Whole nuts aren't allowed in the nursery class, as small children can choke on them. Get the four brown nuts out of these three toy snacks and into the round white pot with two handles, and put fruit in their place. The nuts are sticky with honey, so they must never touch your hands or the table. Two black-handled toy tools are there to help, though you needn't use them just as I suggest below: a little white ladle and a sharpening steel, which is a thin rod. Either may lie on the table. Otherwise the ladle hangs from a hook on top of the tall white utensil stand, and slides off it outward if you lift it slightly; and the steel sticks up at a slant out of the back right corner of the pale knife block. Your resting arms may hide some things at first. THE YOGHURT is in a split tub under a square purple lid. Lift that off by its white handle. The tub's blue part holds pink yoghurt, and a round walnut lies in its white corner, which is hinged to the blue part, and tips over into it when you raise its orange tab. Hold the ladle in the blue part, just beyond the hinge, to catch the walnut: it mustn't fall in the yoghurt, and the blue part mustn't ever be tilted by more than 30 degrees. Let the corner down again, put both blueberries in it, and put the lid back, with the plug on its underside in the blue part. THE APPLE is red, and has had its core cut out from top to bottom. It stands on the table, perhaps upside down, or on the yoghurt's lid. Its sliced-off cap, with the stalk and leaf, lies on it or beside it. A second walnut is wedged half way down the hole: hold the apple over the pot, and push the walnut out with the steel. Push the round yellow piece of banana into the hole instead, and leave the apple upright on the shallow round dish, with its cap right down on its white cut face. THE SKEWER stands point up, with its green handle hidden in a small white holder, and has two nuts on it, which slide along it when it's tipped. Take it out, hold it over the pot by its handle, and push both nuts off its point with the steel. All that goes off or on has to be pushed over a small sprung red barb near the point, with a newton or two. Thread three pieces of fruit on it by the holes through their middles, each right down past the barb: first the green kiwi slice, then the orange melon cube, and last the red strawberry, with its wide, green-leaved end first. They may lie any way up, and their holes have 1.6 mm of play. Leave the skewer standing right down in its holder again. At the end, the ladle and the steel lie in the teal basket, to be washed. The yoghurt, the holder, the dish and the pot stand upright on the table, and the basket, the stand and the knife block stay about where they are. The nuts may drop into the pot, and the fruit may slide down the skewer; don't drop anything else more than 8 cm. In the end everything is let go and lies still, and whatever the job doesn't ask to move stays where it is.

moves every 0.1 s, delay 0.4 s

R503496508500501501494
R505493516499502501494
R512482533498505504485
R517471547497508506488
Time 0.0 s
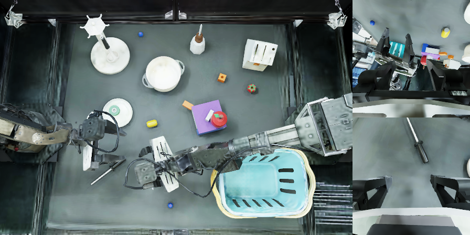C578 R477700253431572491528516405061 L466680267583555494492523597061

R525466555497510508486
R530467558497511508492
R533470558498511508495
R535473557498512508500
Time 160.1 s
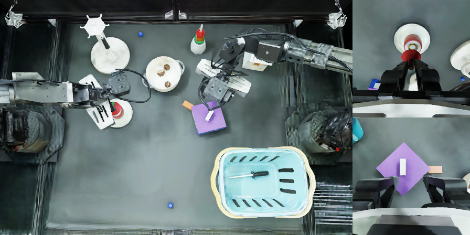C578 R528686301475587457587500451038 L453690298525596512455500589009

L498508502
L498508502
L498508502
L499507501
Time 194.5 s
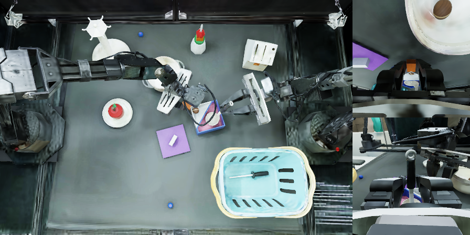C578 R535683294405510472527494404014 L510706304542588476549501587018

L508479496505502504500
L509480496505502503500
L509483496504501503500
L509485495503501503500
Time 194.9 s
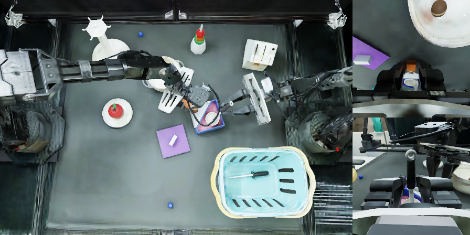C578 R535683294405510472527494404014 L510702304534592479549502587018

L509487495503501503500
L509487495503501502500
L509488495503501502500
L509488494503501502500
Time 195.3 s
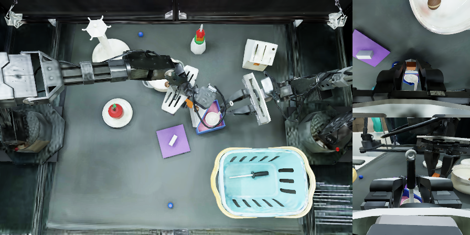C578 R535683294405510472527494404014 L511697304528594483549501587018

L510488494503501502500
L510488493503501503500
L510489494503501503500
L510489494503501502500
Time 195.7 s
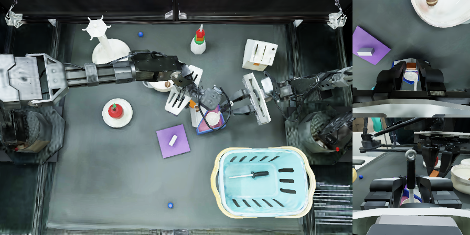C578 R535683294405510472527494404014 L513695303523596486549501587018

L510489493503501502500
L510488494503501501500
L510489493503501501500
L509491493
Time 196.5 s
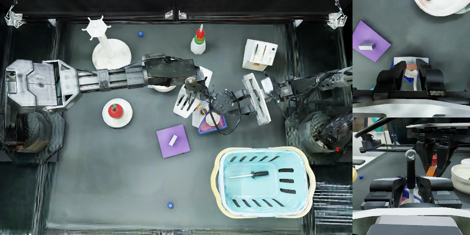C578 R536683294405510472527494404014 L516691302514599491549501587018

L505495495
L504496496
L503497497
L500500499499501498500
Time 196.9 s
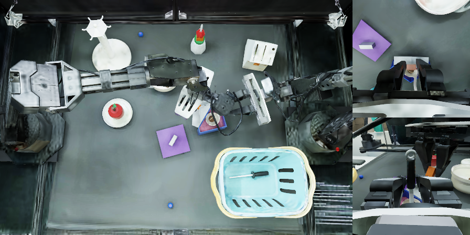C578 R536683294405510472527494404014 L517690301513599491549501587018

L497503500498500497500
L493506503497500495500
L489507506496500494500
L488509508495500493500
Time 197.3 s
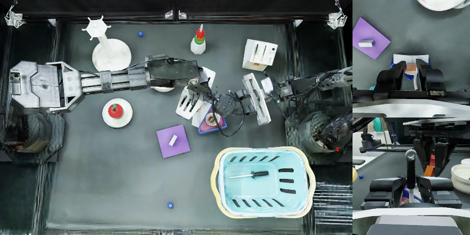C578 R536683294405510472527494404014 L518689301514599492550500587018

L488510508495500492500
L488510507495500492500
L489511507495499491500
L490510506495499492500
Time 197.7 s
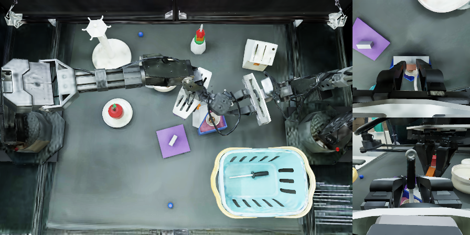C578 R536683294405510472528494404014 L517693301520597488550500587018

L491510507496499493500
L492506505497499495500
L493504506497499495500
L494503506497499495500
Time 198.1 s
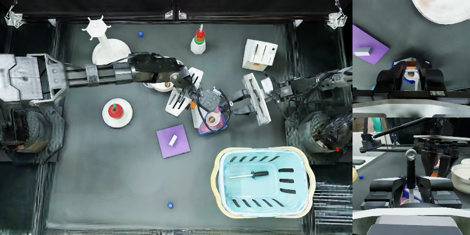C578 R536683294405510472527494404014 L514698302529594483551500586018

L493504507497498496500
L494503506498498496500
L494502507499499497500
L494502507499499497500
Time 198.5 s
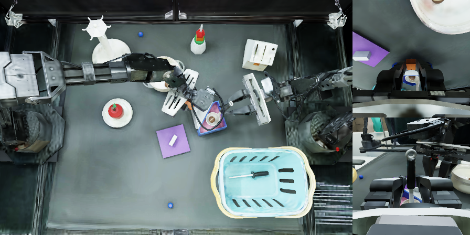C578 R536683294405510472527494404014 L513702302536591479551500586018

L494500507
L494499507
L494498507
L495497507
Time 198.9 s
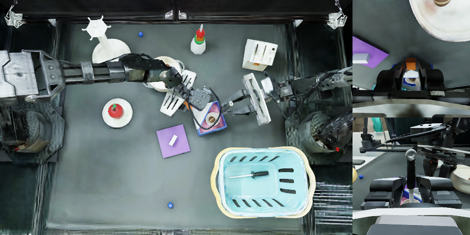C578 R536683294405510472527494404014 L513704302540589477551500586018

L494497508
L494497507
L496497507
L498497504
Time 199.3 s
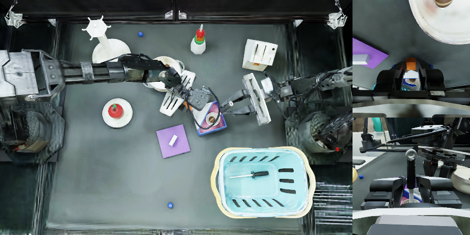C578 R536683294405510472527494404014 L513704302541588476551500586018

L499499502
hold
hold
hold
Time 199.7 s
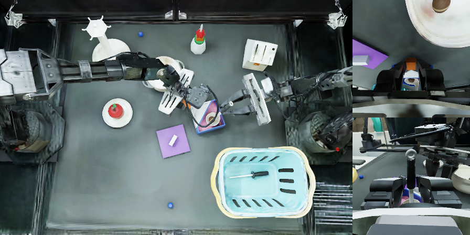C578 R536683294405510472527494404014 L512704303541588477550500587018

R500499500
R499498501
R498495501 L499500500500500500514
R497492502 L499500500500500500505
R497488503 L500494499500500500512
R496485503 L500490498499500500508
R497480503 L501480497499501499508
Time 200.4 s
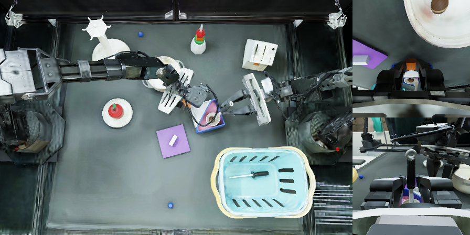C578 R536682294405511472527494404014 L511704304541588477550500587020

R497476503 L503471496499501498500
R497474502 L506473487499503497500
R497473502 L508477479500506498500
R496477503501501501490 L509488460501512500500
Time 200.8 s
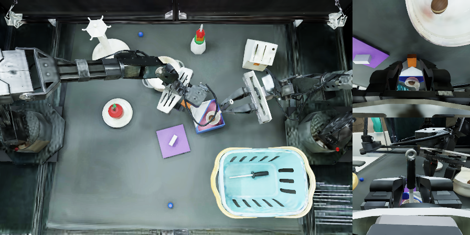C578 R535679294405511472527493404014 L511702303540588476551500586034

R495481505501502502490 L510494444502517501500
R489483511501505504490 L508498431503521502505
R483483516502507505490 L506502426504523502505
R475481524502510507490 L501507425504524503500
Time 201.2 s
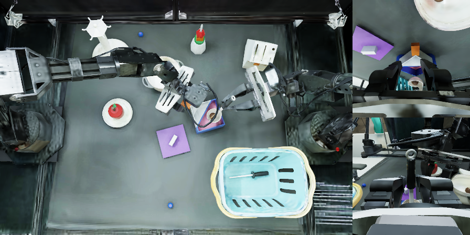C578 R535671294405511472527493404014 L511695300540588474554500584036

R470479530502513509490 L497509425505524503500
R467478534501515509490 L493509426505524504500
R466478535501517509490 L490509426505524503500
R465479537500518508490 L487508429505523503500
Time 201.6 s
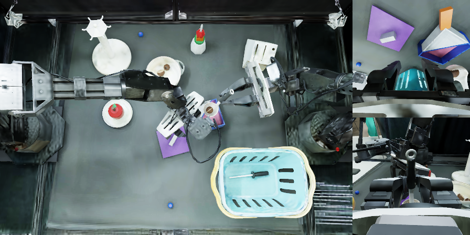C578 R531665298403507479521496402014 L513693278532589468573499569040

R465481536498519507490 L484509433505522503500
R464484537496521506490 L486508448504517502500
R463488536495522505490 L489508462503513502500
R463495530492522503490 L496506480502507501500
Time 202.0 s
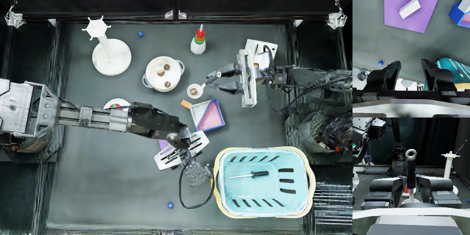C578 R521659309400498497503500400014 L510694253519592466589499546040

R464502525489522501490 L501505492
R468508515487518499490 L502505496
R472512508487515498490 L502505496
R480511506486510501490 L502505497
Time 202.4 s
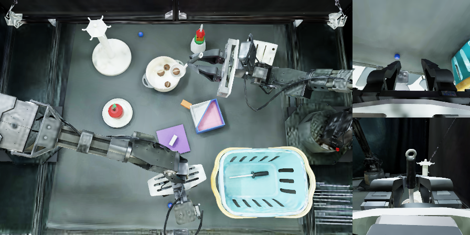C578 R509656322403493523477497403014 L505695237510594467596499527040

R487510505484506504490 L502505497
R496509511480504509490 L502504497
R501510516476502514490 L501502498
R505510520473501517490 L500501498
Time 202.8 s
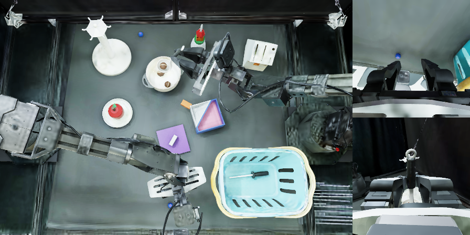C578 R499660327410501544457485411014 L505695236510594467596499526040

R509511522473500518490
R510515518473499517490
R510516516473499517490
R508518514472499517490
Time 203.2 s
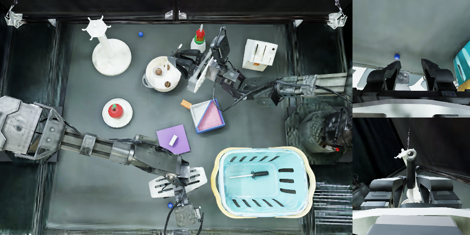C578 R498666330412504547456456422014 L506696236509594467597500526040

R507518513472499517490
R506519510473499517490
R505520509473500517490
R503521506473500517490
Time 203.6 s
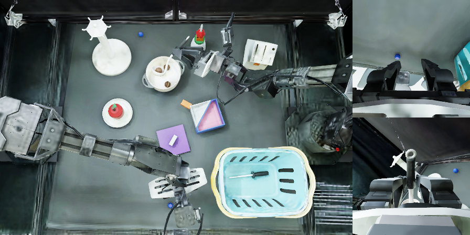C578 R501672337411502546469422446014 L506697235509594467597500526040

R502522504472499517490
R502518503477499515490
R501514502481500513490
R499506501489500509490
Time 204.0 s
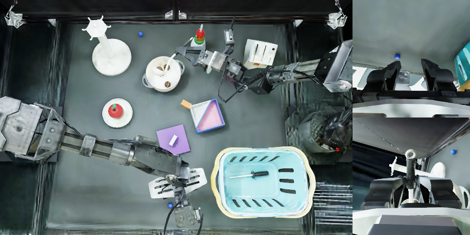C578 R503679340411501546488403480014 L506697235509594467597500526040

R499500501495500505490
R498497501
R498495501
R497494501
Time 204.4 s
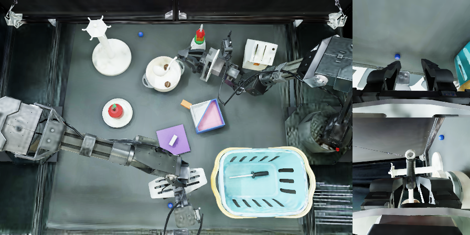C578 R504687340411501546504401510014 L506697235509594467597500526040

R497495500
R498495501
R499495502
R499496501
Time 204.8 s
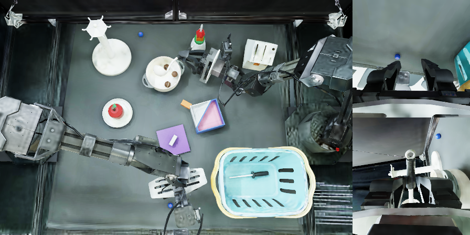C578 R504688340411501546506401514014 L506697235509594467597500526040

R499496500
R500497501
R500497500
R500497500
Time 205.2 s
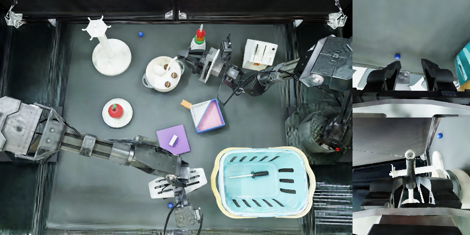C578 R504687341411500546507401513014 L506697235509594467597500526040

R500498500
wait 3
R500493500 L498502495
R500489500 L495505491
R496484497501499498490 L489509481
R493483495501499496490 L483514474
R481488486503496490490 L480516472
R470494477504493484490 L480515474
R460499460506488478490 L483516483
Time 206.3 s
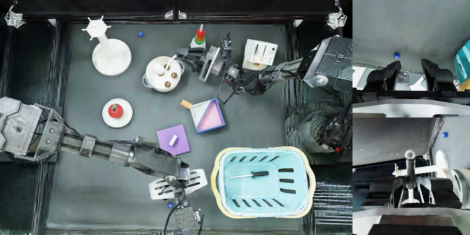C578 R503684341411499546508401513014 L506697234510594467597498526040

R455498451507485474490 L486517489
R459497441509483472490 L491520495
R465493436509481471490 L492524497
R476488432510480472490 L494527500
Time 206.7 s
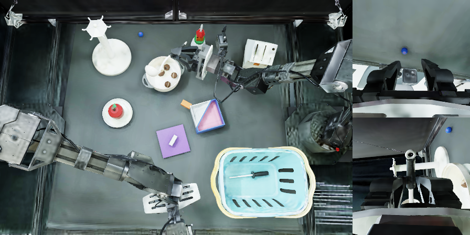C578 R498680338410506543498400509014 L502700225510594467597498525040

R484484431510479473490 L494527501
R495479429510478475490 L493522500
R503478430510477476490 L493518501
R512475432511476478490 L494513501
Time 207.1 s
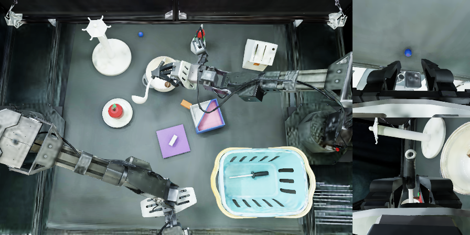C578 R485679321410532528465406495014 L500705222511594467597497526040

R519473434510477479490 L494510501
R527471438509477480490 L493508501
R532470440509476481490 L493507500
R538468446508476482490 L493507500
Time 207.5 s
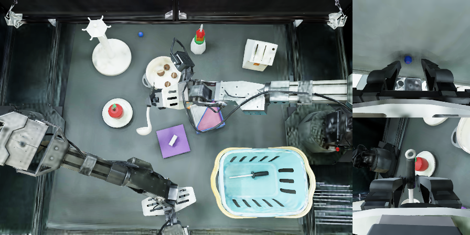C578 R483672295420560509441426467014 L500711222511594467597498526040

R542468450508476483490 L495504500
R547467455508476484490 L496504500
R551467457508476484490 L498502500
R553473461508476484490
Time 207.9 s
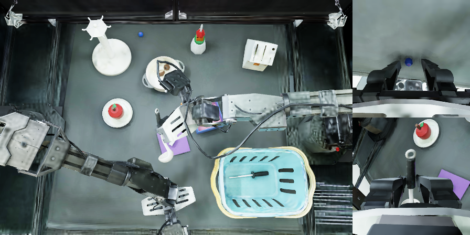C578 R493663274436577497438447442014 L500712222510594467597498526040

R555480464507476485490
R555499467507475484490
R554513469507473484490
R555527471507473483490
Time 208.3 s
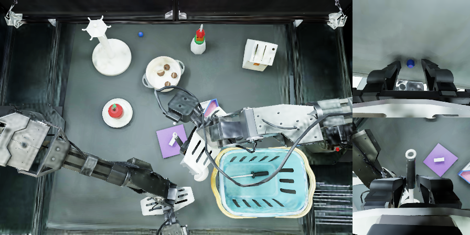C578 R509651260455589490450466421014 L499713222510594467597499526040

R556535475507473483490
R553535480507475484490
R550532484506477484490
R543525489505481487490
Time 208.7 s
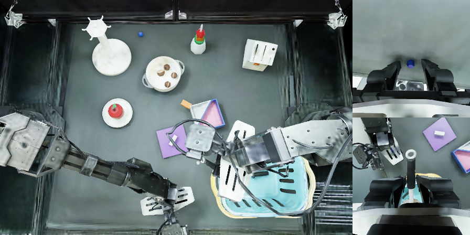C578 R528650250474596487473480406014 L499713222510594467597499526040

R537522491504484488490
R529520494503488490490
R524520495503490492490
R517527497502493494490
